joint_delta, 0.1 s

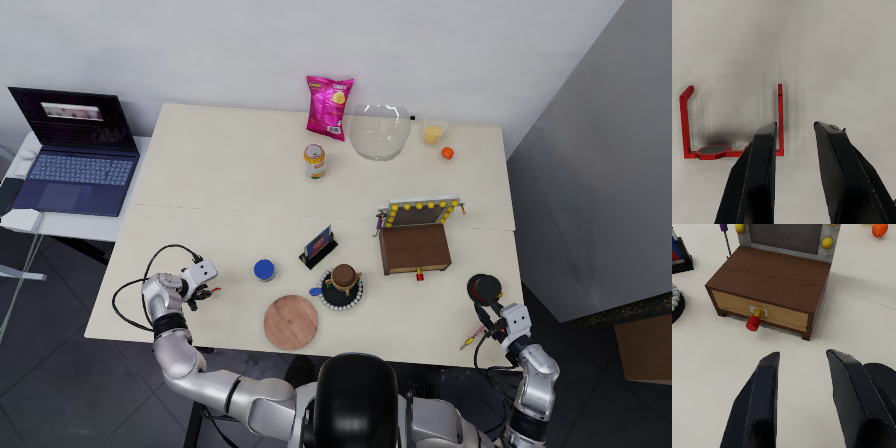R joints 21 -56 -50 -20 46 40 52, 243 -297 174, 80 43 -42, 48 -88 0, 27. L joints -38 84 -39 44 -26 6 -77, 250 385 66, 20 -28 -94, -77 -64 3, 21. Camera 56 42 1001, 40 2 -92, 7 -100 1

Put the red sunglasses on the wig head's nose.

R500500500500500500500501 L474490486545536488490499
